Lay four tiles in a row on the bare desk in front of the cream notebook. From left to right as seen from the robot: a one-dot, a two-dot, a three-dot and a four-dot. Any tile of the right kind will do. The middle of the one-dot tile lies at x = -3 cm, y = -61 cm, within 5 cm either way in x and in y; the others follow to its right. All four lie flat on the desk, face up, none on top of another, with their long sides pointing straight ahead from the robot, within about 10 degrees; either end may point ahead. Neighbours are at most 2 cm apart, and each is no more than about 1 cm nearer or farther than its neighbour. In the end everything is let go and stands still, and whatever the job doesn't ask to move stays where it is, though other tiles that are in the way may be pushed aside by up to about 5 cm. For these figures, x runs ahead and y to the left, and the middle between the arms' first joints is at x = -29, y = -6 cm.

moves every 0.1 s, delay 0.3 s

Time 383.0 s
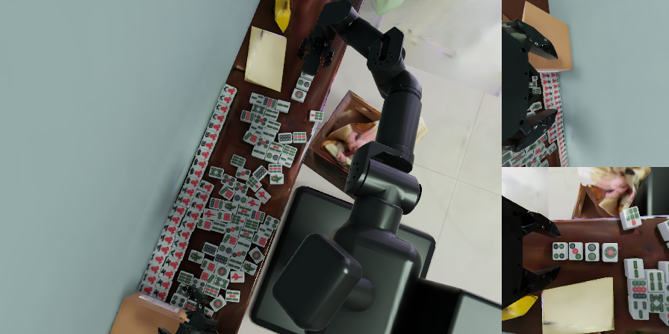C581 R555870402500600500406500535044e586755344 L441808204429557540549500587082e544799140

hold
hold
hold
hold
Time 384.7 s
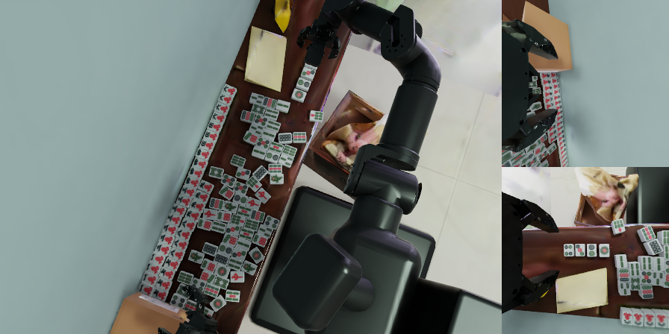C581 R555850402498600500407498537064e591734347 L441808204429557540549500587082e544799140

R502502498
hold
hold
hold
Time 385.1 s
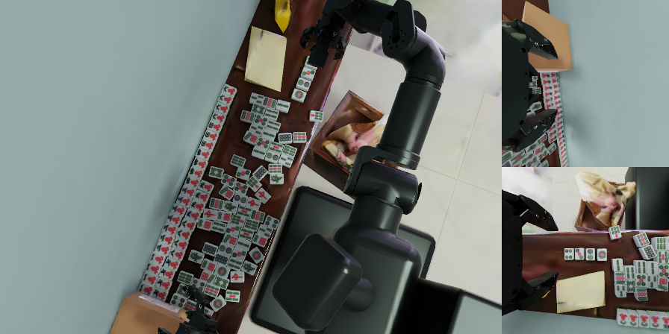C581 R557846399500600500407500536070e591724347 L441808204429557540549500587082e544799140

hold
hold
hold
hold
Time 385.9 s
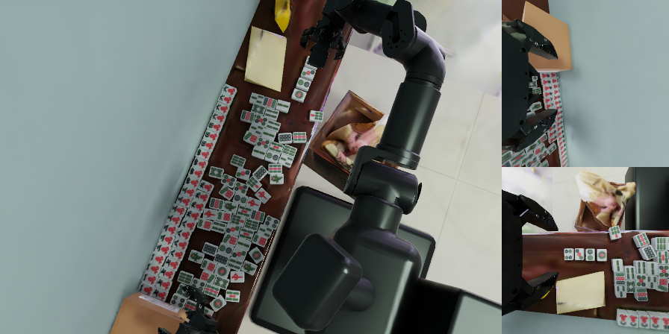C581 R557846399500600500407500536070e591724347 L441808204429557540549500587082e544799140

hold
hold
hold
hold
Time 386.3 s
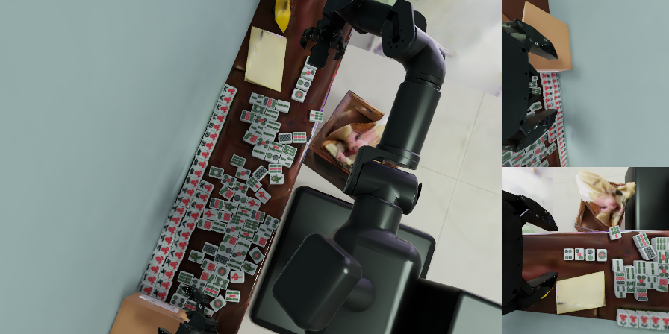C581 R558846399500600500407500536070e591724347 L441808204429557540549500587082e544799140

done
